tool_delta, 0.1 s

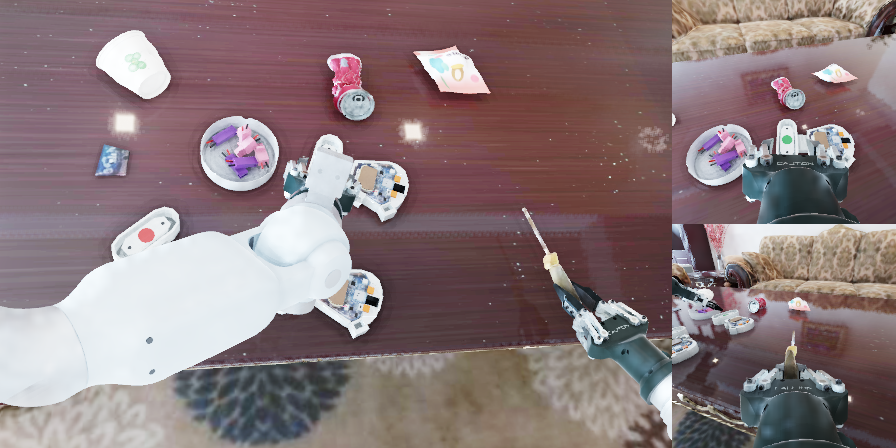R 487 807 321, -37 45 82, 91 0 41, 20. L 138 805 479, 19 64 74, 97 0 -25, 58. Camera 866, 17 89 43, 98 -19 0

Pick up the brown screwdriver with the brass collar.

R505500499500500500480 L500500500500500500501
